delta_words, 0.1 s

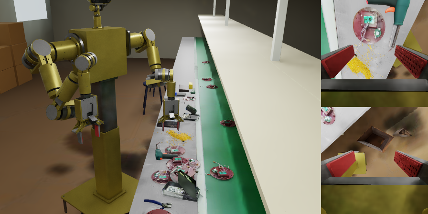R -318 583 1165, 0 100 -1, -63 -1 -78, 83. L 62 736 1600, 0 100 0, -99 0 -12, 83. Base. Camera 855, 0 34 94, 100 0 0

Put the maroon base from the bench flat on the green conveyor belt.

R right 0 L right 0 tipaway 0 B510501491
